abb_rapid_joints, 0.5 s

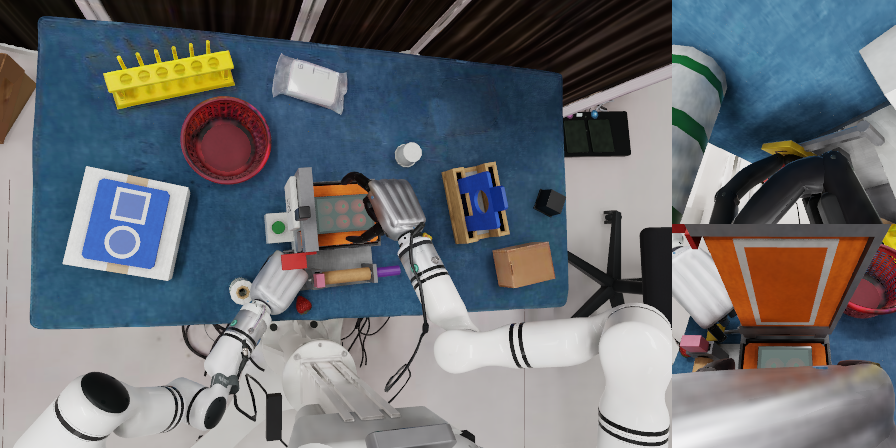R joints 97 -85 10 -106 14 71 -26, 423 31 173, -7 64 -77, 99 10 0, 92, tips -16 76 138, -27 154 147, -26 72 85, -38 80 64, -56 81 57. L joints -42 -89 9 -103 62 59 45, 281 125 22, -31 -38 -87, 77 -63 0, 0, tips 18 100 101, 46 110 131, 41 79 83, 54 82 67, 68 86 54. Camera 348 258 949, 6 -25 -97, 0 -97 25
T_ROB_R: MoveAbsJ [96.9,-84.8,9.5,-106.1,14.1,70.5,-25.7], vmax, fine, tool0;
T_ROB_R: g_MoveTo 91.7;
T_ROB_R: Set_thumb [-16.2,75.7,138.2];
T_ROB_R: Set_index [-26.6,154.0,146.9];
T_ROB_R: Set_middle [-25.9,71.6,85.4];
T_ROB_R: Set_ring [-37.6,79.9,64.4];
T_ROB_R: Set_little [-55.8,81.0,57.0];
T_ROB_L: MoveAbsJ [-41.9,-88.8,8.9,-103.5,62.2,59.1,44.7], vmax, fine, tool0;
T_ROB_L: g_MoveTo 0.0;
T_ROB_L: Set_thumb [17.9,99.7,100.6];
T_ROB_L: Set_index [45.7,109.5,131.3];
T_ROB_L: Set_middle [40.5,79.1,83.0];
T_ROB_L: Set_ring [53.7,81.6,66.8];
T_ROB_L: Set_little [68.0,85.5,54.2];

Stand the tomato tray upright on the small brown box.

T_ROB_R: MoveAbsJ [98.9,-93.8,5.1,-97.9,16.5,72.3,-29.9], vmax, fine, tool0;
T_ROB_R: g_MoveTo 97.7;
T_ROB_R: Set_thumb [-16.1,76.1,138.0];
T_ROB_R: Set_index [-26.7,153.4,147.0];
T_ROB_L: MoveAbsJ [-41.9,-88.9,9.0,-103.2,62.2,58.9,44.5], vmax, fine, tool0;
T_ROB_L: Set_thumb [18.0,99.7,100.8];
T_ROB_L: Set_index [45.7,109.2,131.2];
